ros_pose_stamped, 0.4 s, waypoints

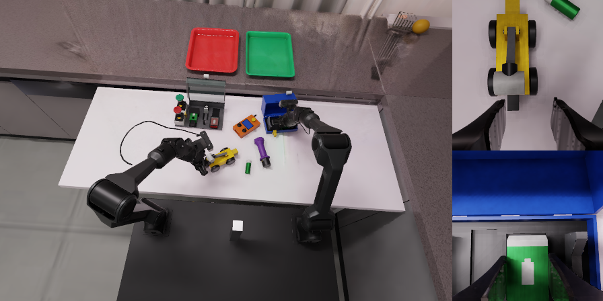R 490 -232 26, 44 10 -89, 18 -98 -2, 34. L 217 121 129, 23 -40 -89, -87 -50 1, 39. Camera -179 37 995, 46 0 -89, 5 -100 2
right_pose: {position: {x: 0.4904, y: -0.2324, z: 0.0262}, orientation: {x: -0.969, y: -0.084, z: -0.231, w: 0.030}}
right_gripper: {position: 0.0339}
left_pose: {position: {x: 0.2169, y: 0.1207, z: 0.1288}, orientation: {x: 0.842, y: -0.485, z: 0.204, w: 0.121}}
left_gripper: {position: 0.0390}

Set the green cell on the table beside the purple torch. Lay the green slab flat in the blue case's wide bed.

right_pose: {position: {x: 0.4907, y: -0.2321, z: 0.0256}, orientation: {x: -0.971, y: -0.085, z: -0.224, w: 0.023}}
right_gripper: {position: 0.0000}
left_pose: {position: {x: 0.2381, y: 0.1234, z: 0.1195}, orientation: {x: 0.839, y: -0.480, z: 0.222, w: 0.127}}
left_gripper: {position: 0.0399}
